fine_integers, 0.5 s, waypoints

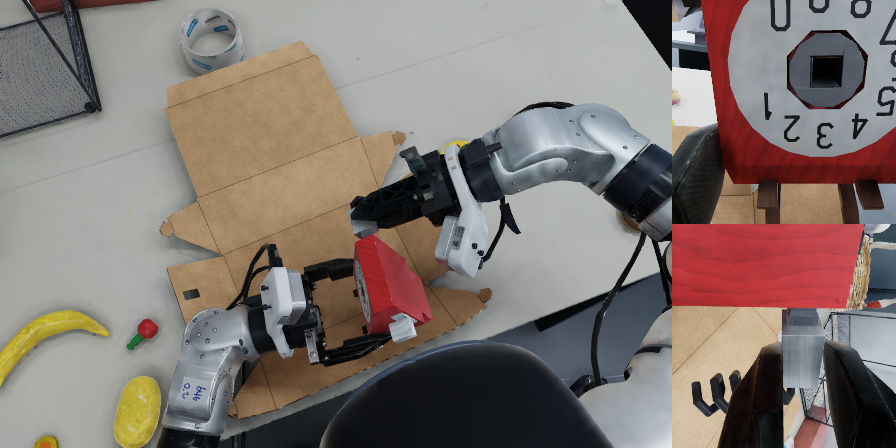R 273 -57 167, 13 88 -46, 20 43 88, 16. L 201 -41 119, -13 -98 13, -98 15 16, 74. Camera 94 45 674, 34 -13 -93, -36 -93 0
27323,-5658,16677,3806,26541,16271,1577,20090,-4100,11932,10987,-10672,10371,7405

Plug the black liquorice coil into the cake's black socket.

25827,-4955,16807,3242,26787,16637,0,21016,-3908,11536,11403,-10514,10550,3347
